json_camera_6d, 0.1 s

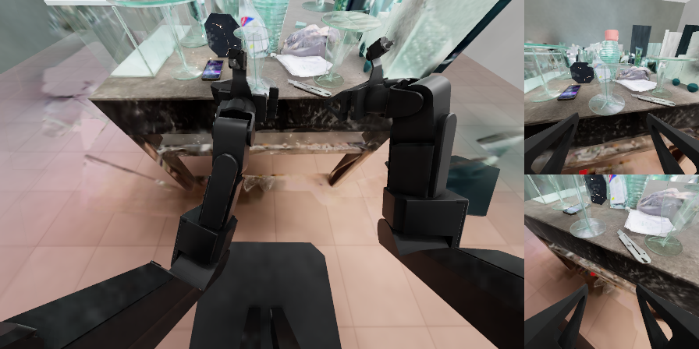R 207 -205 403, -46 -39 80, 85 -45 27, 70. L -28 -222 368, 15 -85 50, 99 14 -7, 99. Base. Camera 312, 1 -51 -86
{"right": {"position": [0.207, -0.205, 0.403], "rotation": [-0.254, -0.807, -0.534, 0.851, -0.448, 0.273], "gripper": 0.070}, "left": {"position": [-0.028, -0.222, 0.368], "rotation": [0.012, -0.507, -0.862, 0.988, 0.138, -0.067], "gripper": 0.099}, "base": [0.000, 0.000, 0.000]}

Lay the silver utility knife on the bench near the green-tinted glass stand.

{"right": {"position": [0.207, -0.205, 0.403], "rotation": [-0.253, -0.806, -0.534, 0.851, -0.448, 0.273], "gripper": 0.070}, "left": {"position": [-0.028, -0.222, 0.368], "rotation": [0.012, -0.508, -0.861, 0.988, 0.138, -0.068], "gripper": 0.099}, "base": [0.010, 0.000, 0.001]}
